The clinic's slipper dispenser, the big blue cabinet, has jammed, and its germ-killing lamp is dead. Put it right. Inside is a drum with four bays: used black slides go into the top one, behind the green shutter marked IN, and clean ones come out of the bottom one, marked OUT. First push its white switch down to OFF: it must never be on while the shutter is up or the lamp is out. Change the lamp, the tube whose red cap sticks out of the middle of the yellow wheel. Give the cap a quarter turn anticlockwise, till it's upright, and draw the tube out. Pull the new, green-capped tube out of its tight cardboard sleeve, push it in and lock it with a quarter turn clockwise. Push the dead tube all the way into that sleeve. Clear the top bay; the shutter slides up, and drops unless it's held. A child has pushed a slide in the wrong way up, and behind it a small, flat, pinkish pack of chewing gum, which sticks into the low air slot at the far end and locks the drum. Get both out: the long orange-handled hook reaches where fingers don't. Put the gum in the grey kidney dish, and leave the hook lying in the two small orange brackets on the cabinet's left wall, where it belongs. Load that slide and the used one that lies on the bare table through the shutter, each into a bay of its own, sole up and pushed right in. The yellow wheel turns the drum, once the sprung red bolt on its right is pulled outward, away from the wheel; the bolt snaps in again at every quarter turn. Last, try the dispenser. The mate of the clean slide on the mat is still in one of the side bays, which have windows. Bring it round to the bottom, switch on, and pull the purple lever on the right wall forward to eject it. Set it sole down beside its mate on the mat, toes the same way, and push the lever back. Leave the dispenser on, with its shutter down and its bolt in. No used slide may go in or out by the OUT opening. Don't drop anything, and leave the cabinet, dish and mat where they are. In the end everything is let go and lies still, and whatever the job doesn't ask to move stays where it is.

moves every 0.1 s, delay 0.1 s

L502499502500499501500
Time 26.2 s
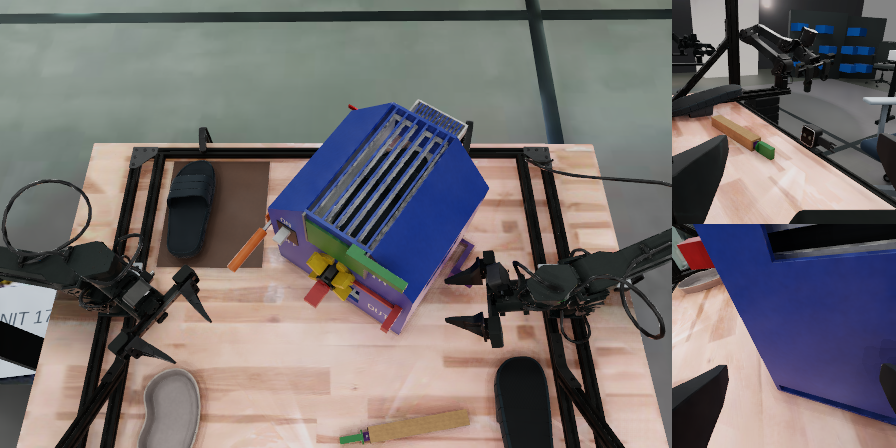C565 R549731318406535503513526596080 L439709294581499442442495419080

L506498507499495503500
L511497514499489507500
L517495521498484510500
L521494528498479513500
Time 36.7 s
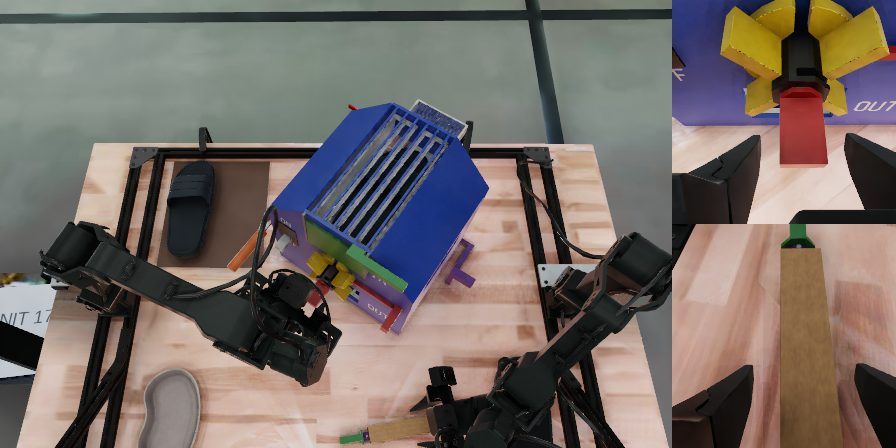C565 R533753264432572489484500599053 L488716316541571557581500442044

R488508498 L506508507
R492506499 L504506505
R497503500500501500460 L501503502501500500467
R500501500500501500460 L500500500501500500467
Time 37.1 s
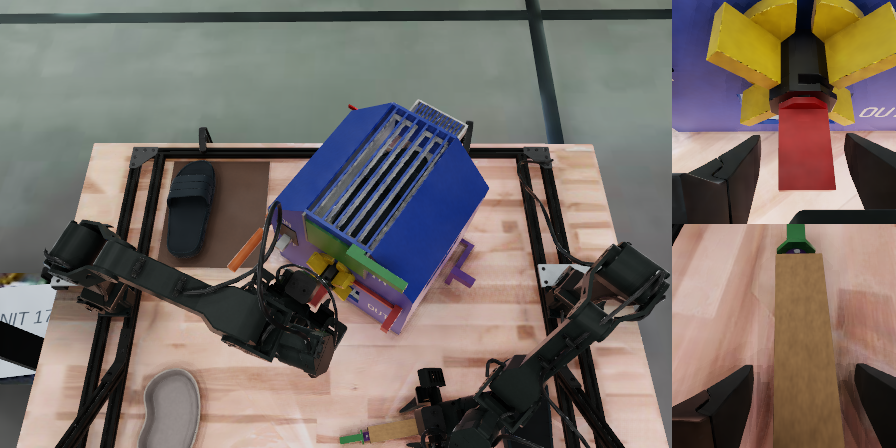C565 R530756264432572489484500599040 L489719318541571557581501442034

R500500500500500500472 L501499500500500500478
R500500500500500500485 L501500500500500500487
R500501501501500500485 L500499500500500500487
R501500500500500500485 L500499500500500499487
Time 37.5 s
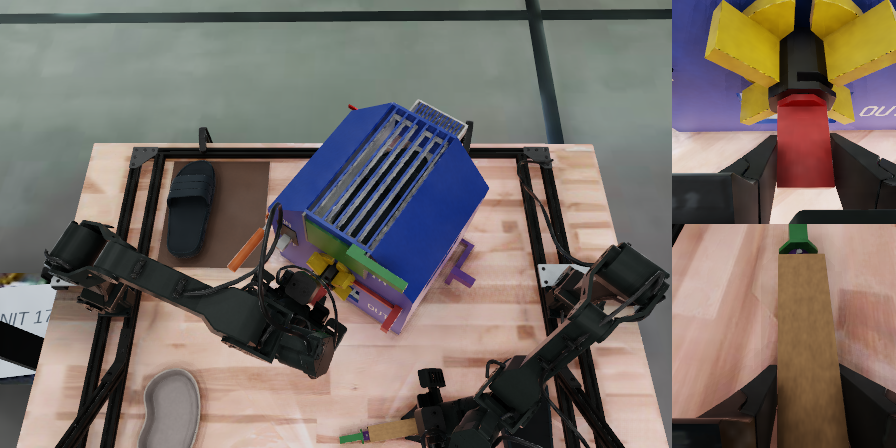C565 R530756264432572489484500599028 L489719318541571558581501442026

R501495501 L501500500497500496490
R501489501 L501500500495500493490
R500485500 L501499500494500491490
R500486500 L501499500495500492490
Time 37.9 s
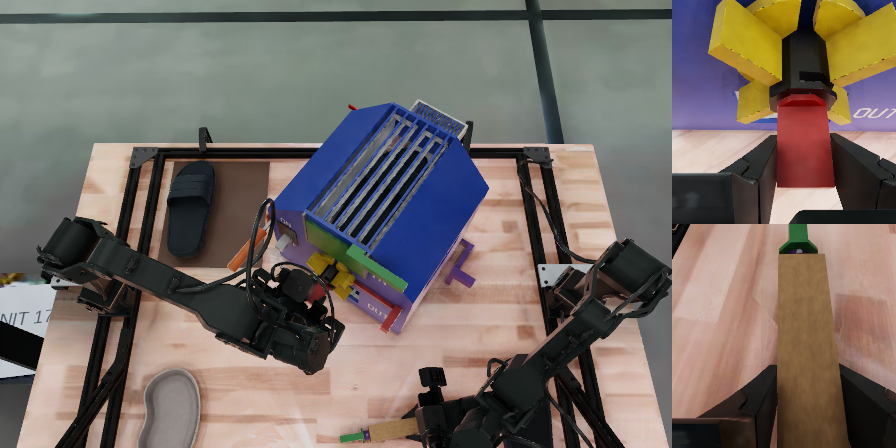C565 R530752264432572489484500599028 L489719318546570554581491442026

R500487500504500500490 L501499500493500489490
R499485499507501501490 L501499499490500485490
R499490500505501501490 L501500500493500490490
R500493501507502501490 L501498500493500489490
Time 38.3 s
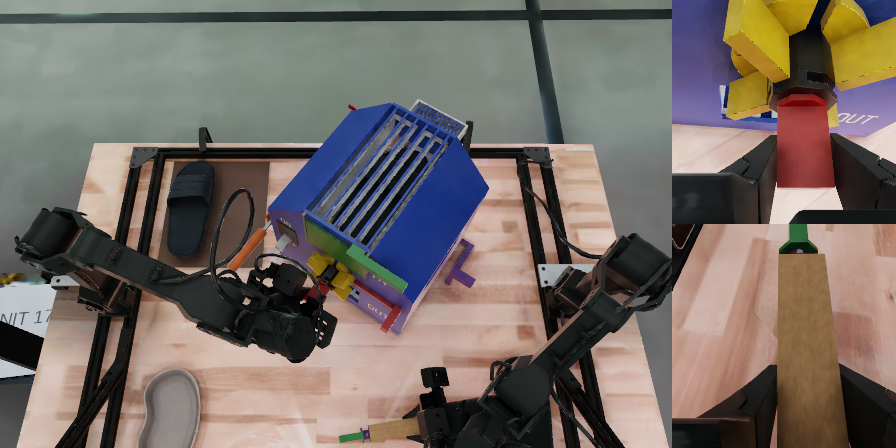C565 R530748264431572494485494599028 L489719318557568547578473444026

R500494502511503501490 L502497499490500485490
R499492502513503501490 L501499499488500483490
R499492502513503501490 L501498500489500483490
R499492501513503501490 L501498499489500483490
